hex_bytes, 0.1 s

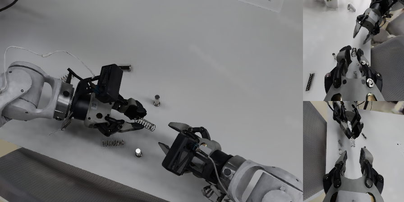R 34 785 139, -75 40 54, 50 -20 84, 39. L -26 781 171, 94 29 -18, -12 -20 -97, 16. Camera 926, 0 96 26, 100 0 0

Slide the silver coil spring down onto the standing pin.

7C07FB7A48377D283DAA87B185C7908467AE840FFF
